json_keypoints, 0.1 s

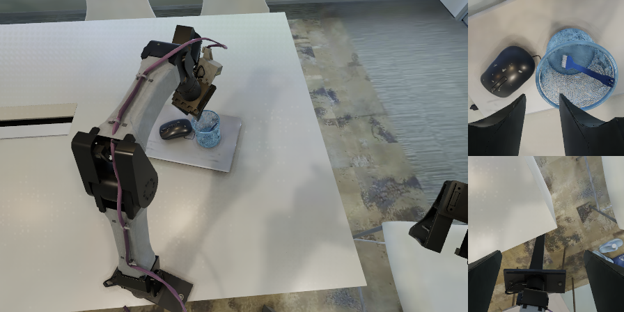R 272 -265 304, 47 2 -88, 1 -100 -1, 87. L 450 307 146, 35 2 -94, -16 -98 -8, 36. Camera 95 34 702, 43 17 -89, 37 -93 0
{"right": {"points": [215.1, -267.3, 410.1, 271.4, -211.6, 305.2, 272.7, -318.6, 303.7]}, "left": {"points": [408.5, 304.7, 258.2, 445.7, 279.4, 143.4, 454.7, 334.3, 147.9]}}

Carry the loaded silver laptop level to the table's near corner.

{"right": {"points": [219.5, -262.7, 406.5, 275.4, -225.3, 301.7, 276.2, -292.4, 299.7]}, "left": {"points": [399.4, 316.0, 302.6, 442.3, 288.4, 190.5, 450.9, 343.2, 194.1]}}
